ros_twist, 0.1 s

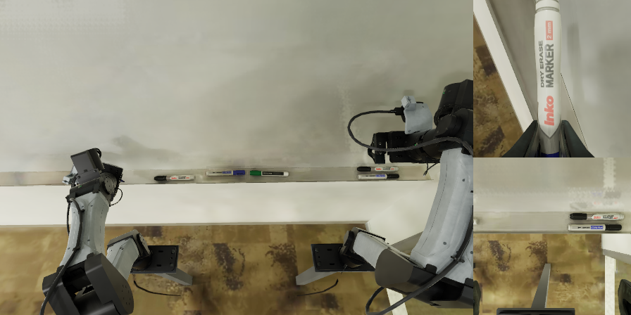R 194 -354 294, 44 2 -90, 1 -100 -2, 98. L 231 419 88, 53 29 -80, 83 -33 44, 16. Camera -131 7 844, 49 2 -87, -1 -100 -2

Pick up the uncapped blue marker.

right_twist: {linear: {x: 0.000, y: 0.000, z: 0.000}, angular: {x: 0.00, y: 0.00, z: 0.00}}
right_gripper: {position: 0.098}
left_twist: {linear: {x: -0.042, y: -0.062, z: 0.056}, angular: {x: 0.34, y: -0.18, z: -0.57}}
left_gripper: {position: 0.000}
